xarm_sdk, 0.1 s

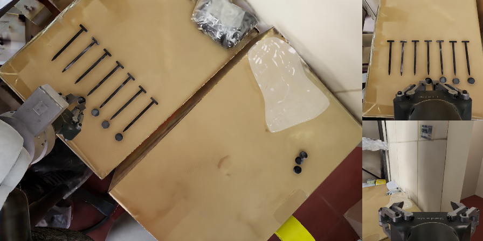R 420 -334 205, 93 27 -25, 27 -96 0, 102. L 594 253 12, 24 -25 -94, -70 -71 1, 14. Camera 596 150 729, -5 -12 -99, 1 -99 12
right.set_servo_cartesian([419.7, -334.2, 204.8, -179.0, -75.3, 14.9])
right.set_gripper_position(850)
left.set_servo_cartesian([593.9, 253.2, 12.5, 179.4, -20.0, -44.3])
left.set_gripper_position(116)

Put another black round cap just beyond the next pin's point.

left.set_servo_cartesian([593.8, 252.9, 11.8, 179.5, -19.9, -44.4])
left.set_gripper_position(223)
